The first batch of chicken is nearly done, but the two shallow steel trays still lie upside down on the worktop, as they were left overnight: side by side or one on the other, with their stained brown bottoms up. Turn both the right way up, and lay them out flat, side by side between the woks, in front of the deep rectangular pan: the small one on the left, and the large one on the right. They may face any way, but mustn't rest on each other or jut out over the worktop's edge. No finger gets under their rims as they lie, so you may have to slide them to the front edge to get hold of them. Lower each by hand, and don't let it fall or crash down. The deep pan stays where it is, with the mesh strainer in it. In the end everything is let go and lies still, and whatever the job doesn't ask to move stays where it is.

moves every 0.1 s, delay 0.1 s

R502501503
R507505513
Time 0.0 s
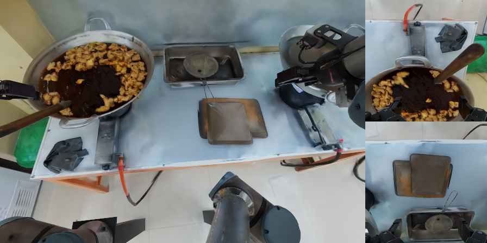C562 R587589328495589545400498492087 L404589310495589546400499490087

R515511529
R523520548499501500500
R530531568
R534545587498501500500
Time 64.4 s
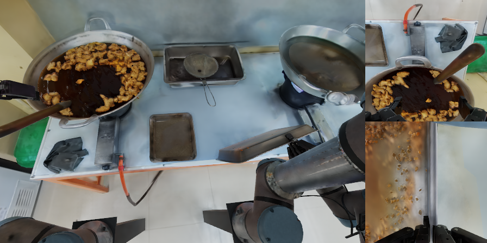C562 R618648314465505593498400505005 L404589310495589546400499490087

hold
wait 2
R500497505494501498495
R500494510488502496495
R499493512486502495495
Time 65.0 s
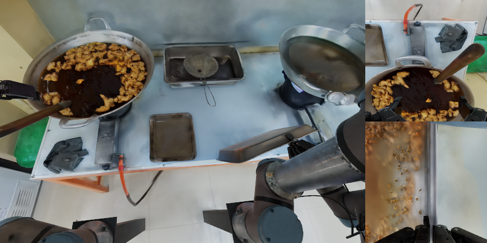C562 R618648314465507593498400506005 L404589310495589546400499490087

R499491515482502493495
R498490516480503493495
R498490515481503493495
R499490517480503493495
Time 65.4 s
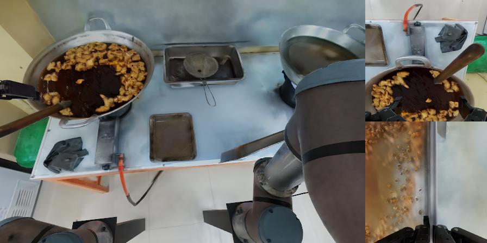C562 R618646317467522592493402521005 L404589310495589546400499490087

R499491518478504492495
R499492516481503493495
R499495518480504493495
R499497520480504493495
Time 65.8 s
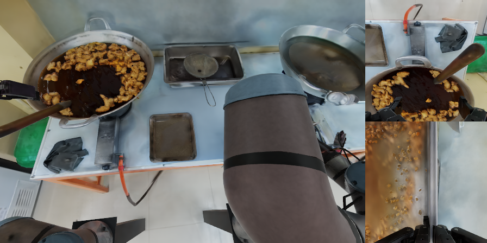C562 R618644321471539587488408538005 L404589310495589546400499490087

R499498518482504494495
R497502519482504494495
R497504520482504494495
R496506521481504494495
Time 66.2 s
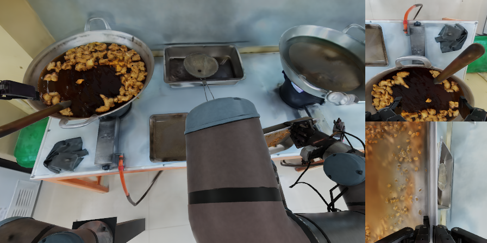C562 R617644325476555580485416553005 L404589310495589546400499490087

R495508521482504494495
R494509521483504495495
R494510521484504495495
R495509519486503496495
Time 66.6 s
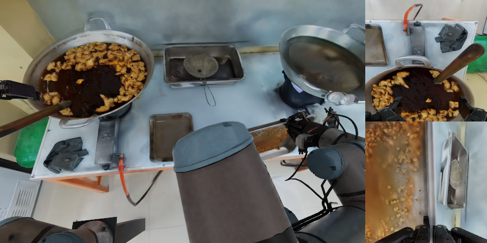C562 R616646330481568571483426565005 L404589310495589546400499490087

R495510519487503496495
R494511519488503496495
R494512519488503496495
R494511518489502497495
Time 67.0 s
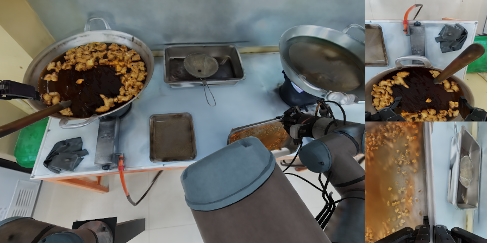C562 R615649334485576563483435574005 L404589310495589546400499490087

R494512518489502497495
R494513517489502497495
R494514518489502497495
R494513516490502497495
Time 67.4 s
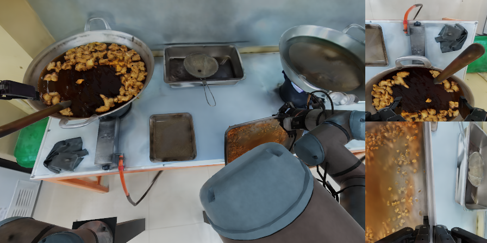C562 R613652338487582556483443580005 L404589310495589546400499490087

R494514516491502498495
R494515516491502498495
R494516516491502498495
R495515515492502498495
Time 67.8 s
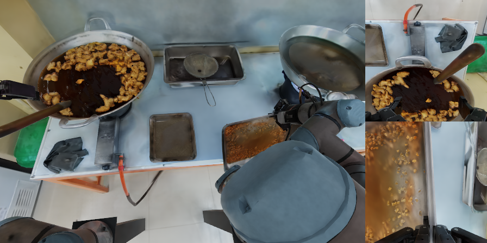C562 R612655342490587549484450585005 L404589310495589546400499490087

R495516515492501498495
R495516515492501498495
R495517516491501498495
R495516515492501498495
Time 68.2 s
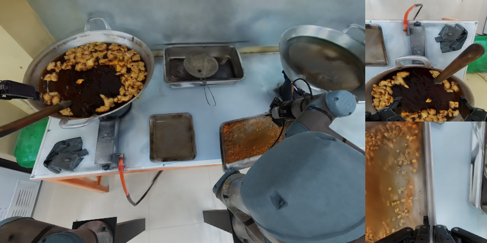C562 R611659345492590542484457589005 L404589310495589546400499490087

R495516515492502498495
R495517515492502498495
R495518515491502498495
R495516514492502498495
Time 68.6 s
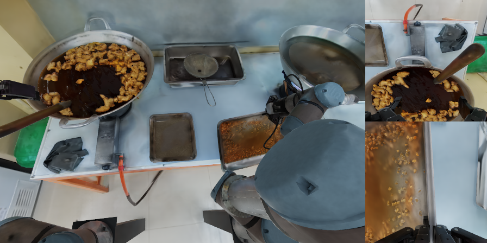C562 R609663348494593536485464592005 L404589310495589546400499490087

R495517514491501498495
R495517514491501499495
R494518515491501499495
R494517513491502499495
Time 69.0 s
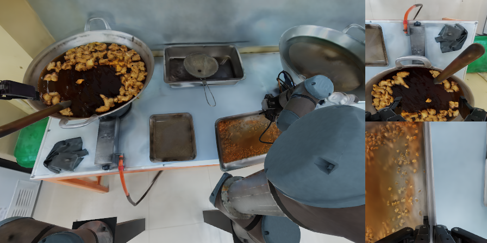C562 R608667352495596529486471595005 L404589310495589546400499490087

R494517513491502499495
R494518513491502498495
R494519514490502498495
R494517513491502499495
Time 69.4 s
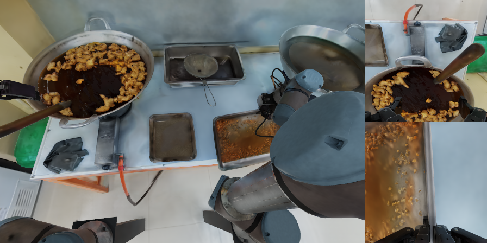C562 R607671355497598522487478597005 L404589310495589546400499490087

R494518513491501499495
R494518513492501499495
R494518514492501499495
R495517513493501499495
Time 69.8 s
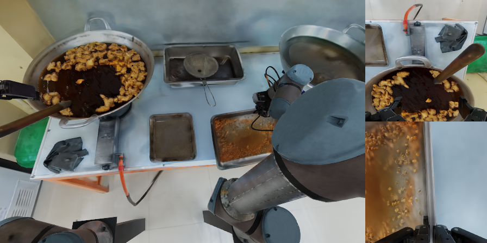C562 R606676358498599514488486598005 L404589310495589546400499490087

R495517514493501499495
R495517515494501499495
R495518516494501499495
R495517515495501499495
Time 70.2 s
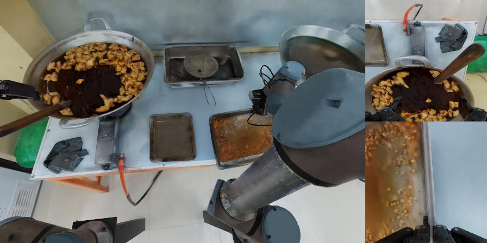C562 R605680361499600508489492599005 L404589310495589546400499490087

R495517516497501499495
R495517516
R495517517498501500494
R496516516
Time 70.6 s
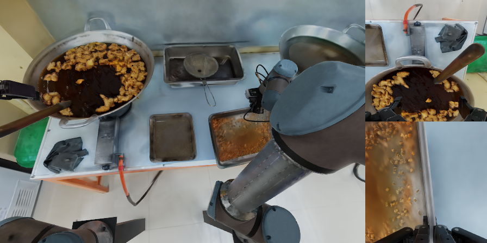C562 R604684364500600505490495599006 L404589310495589546400499490087

R495516516
R495516517
R495517517
R496516516
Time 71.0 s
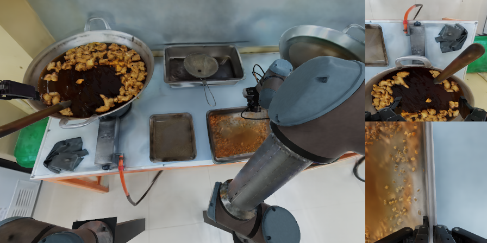C562 R603687368499600503490497599007 L404589310495589546400499490087

R496516516
R496517517
R496518517
R496517516
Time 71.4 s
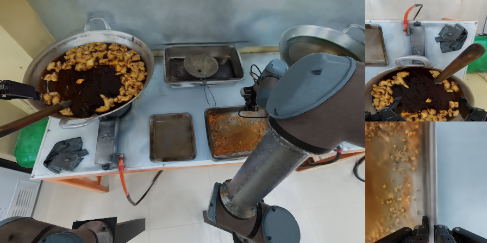C562 R602691372499600503490497599009 L404589310495589546400499490087

R496518515
R497518515
R497519514
R497519513
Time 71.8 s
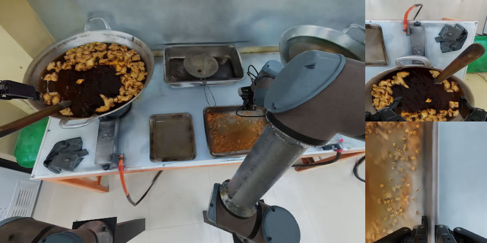C562 R601695375499600503490497599011 L404589310495589546400499490087

R497518512
R498517511
R498516509
R498515508
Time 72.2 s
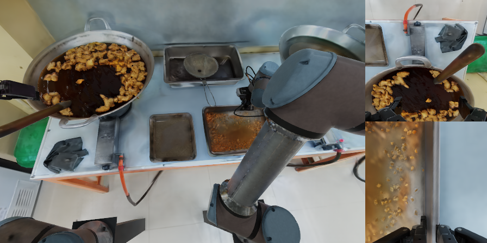C562 R601699378499600503490497599014 L404589310495589546400499490087

R498514507
R498513507
R498511506
R499510505
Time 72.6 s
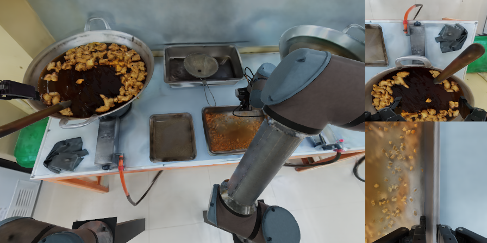C562 R601702380499600503490497599016 L404589310495589546400499490087

R499509504
R499509503
R499508503
R499508503
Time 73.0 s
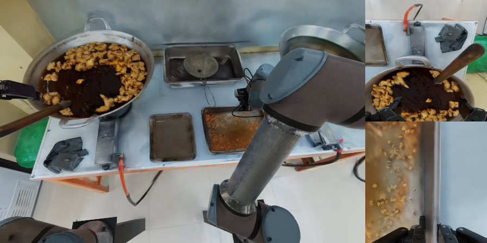C562 R601704380499600503490497599017 L404589310495589546400499490087

R499507502
R499507502
R499506502
R499506502
